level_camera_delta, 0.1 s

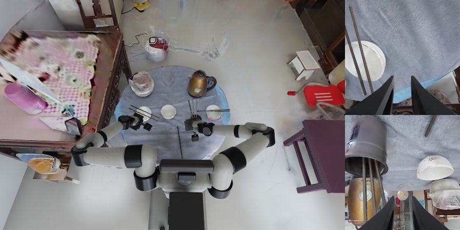R 118 1108 548, -17 78 61, -97 -3 -23, 21. L -222 1114 530, 6 98 20, -43 21 -88, 20. Camera 1279, 0 88 48, 100 0 0

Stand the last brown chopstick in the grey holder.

R494507496494501499501 L500500500
